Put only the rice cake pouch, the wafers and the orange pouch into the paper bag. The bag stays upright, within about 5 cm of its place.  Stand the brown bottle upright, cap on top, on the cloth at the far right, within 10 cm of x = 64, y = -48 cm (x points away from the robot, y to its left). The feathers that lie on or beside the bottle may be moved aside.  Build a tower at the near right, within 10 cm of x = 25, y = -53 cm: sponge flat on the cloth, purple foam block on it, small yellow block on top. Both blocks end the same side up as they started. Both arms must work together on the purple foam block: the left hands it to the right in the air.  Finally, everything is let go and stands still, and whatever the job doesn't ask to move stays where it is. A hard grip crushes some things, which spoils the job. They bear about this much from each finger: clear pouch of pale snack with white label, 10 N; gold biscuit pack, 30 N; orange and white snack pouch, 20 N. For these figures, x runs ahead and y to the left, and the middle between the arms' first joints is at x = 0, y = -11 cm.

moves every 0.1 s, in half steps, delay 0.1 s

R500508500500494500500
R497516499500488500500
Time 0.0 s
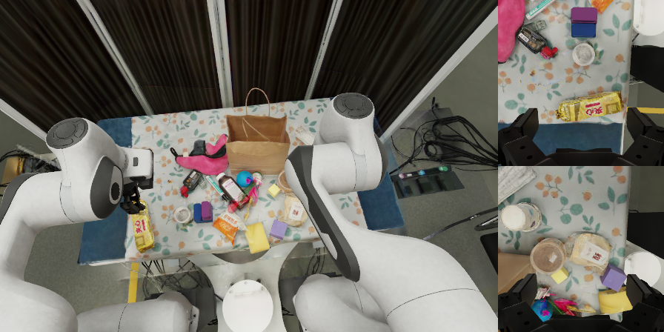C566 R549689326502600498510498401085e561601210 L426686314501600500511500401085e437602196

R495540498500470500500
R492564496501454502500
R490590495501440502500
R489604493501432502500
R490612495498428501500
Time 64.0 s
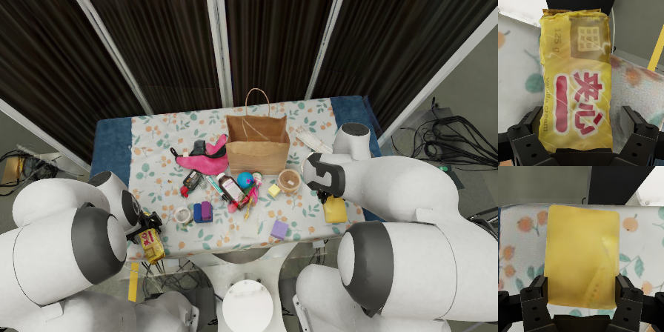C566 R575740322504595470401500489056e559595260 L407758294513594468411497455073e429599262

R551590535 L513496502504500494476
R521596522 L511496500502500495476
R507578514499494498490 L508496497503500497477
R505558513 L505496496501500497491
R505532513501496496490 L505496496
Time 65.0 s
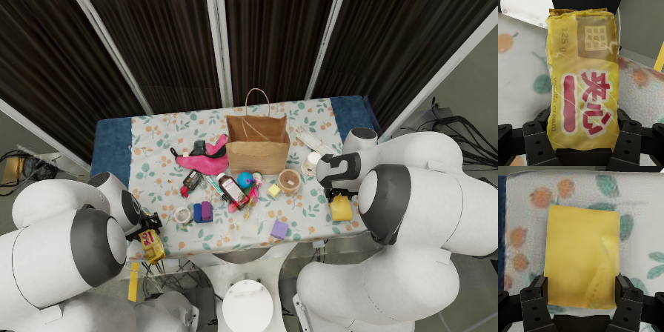C566 R583757326501595468401498490056e570602279 L409757295515594469410500456048e429599259

R505502509502498495529 L499376509
R504502505501498497529 L500358513
R499502503501498497529 L496372512504494501500
R499502503500500500519 L486394509504494505500
R498490505500500500506 L478432504503494508500
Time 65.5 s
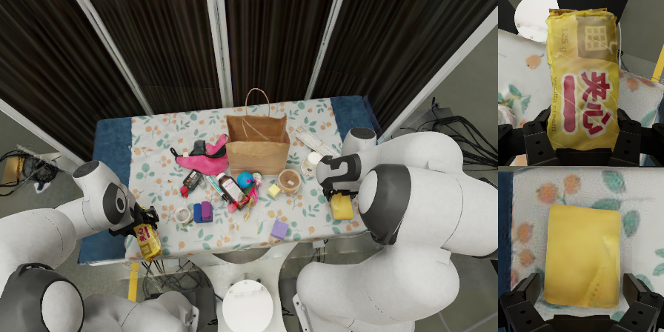C566 R584757328504595470401500489082e570602279 L412739296518593469410504457048e421595238

R496478508 L474462499498496511500
R497442516 L473482495496498512500
R495410521 L472492493492498513500
R476386521499498503491 L472494493492498513500
R454372519501494504491 L470494494494498513500
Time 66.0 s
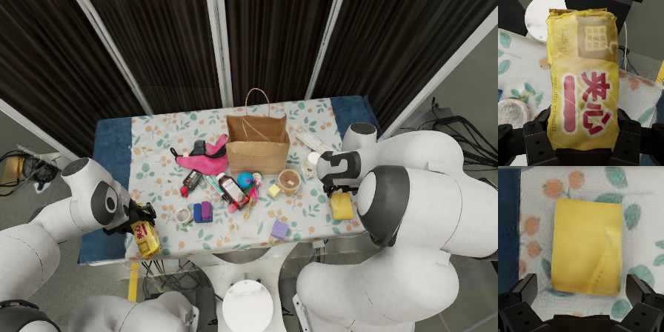C566 R585753331505595470401502489085e568601277 L412733297520594472411506456048e419595228

R406390506506486506492 L473494497496498512500
R367416490510478509500 L479494501496498508500
R338444475512472511500 L486494503
R327462460512470511500 L493496505
R328470457514470510500 L495498504
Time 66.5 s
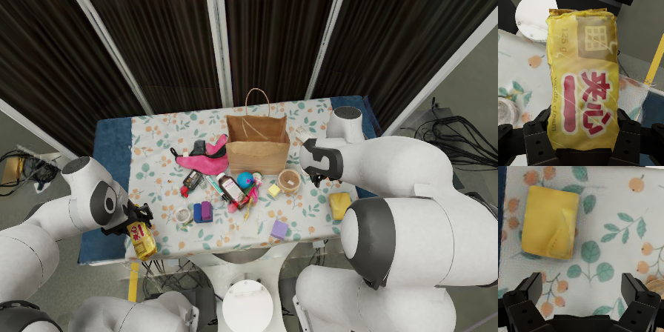C566 R566739336505597475402500479076e559597266 L409733296516594470411501455048e419595228

R334472461516470509500
R339472464516470509500
R342472467517472507500
R344474468517472507500 L500504500
R345476470517474507500
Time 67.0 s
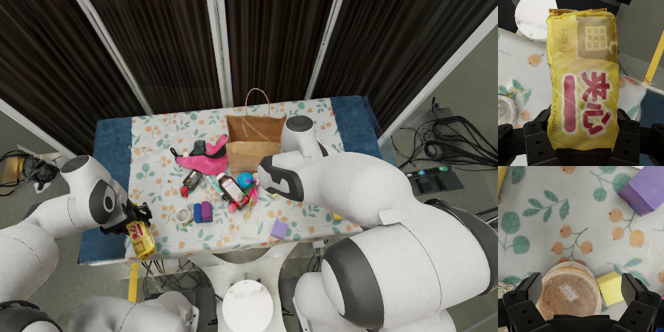C566 R533736333505599484409498459076e551595259 L409732297516594470411500455048e419595228

R347476469515474507500
R346476474515474507500
R348476478515474507500
R345476483514476510500
R374484485511480507500
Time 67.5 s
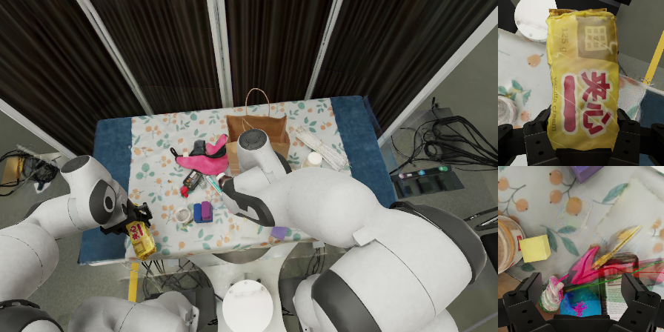C566 R502733330503600496418500443076e546595256 L409733296516594469411500455048e420595228

R403492490506484506500
R446502496501490504500
R477508500
R494510502
R503508501
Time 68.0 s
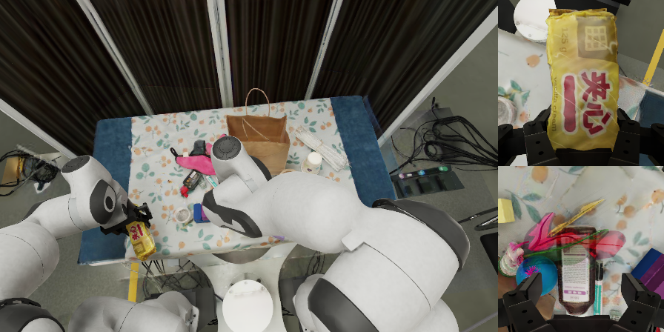C566 R487731328500600501423500436076e544595256 L408733296516594469411500455048e420595228

R504506501
R504504501
R505502502
hold
hold
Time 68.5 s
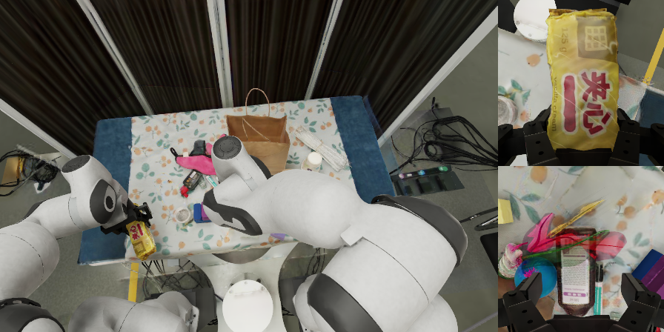C566 R487732329500600500423500436076e544596258 L409733297515594469411500455048e420595228

hold
hold
hold
hold
hold
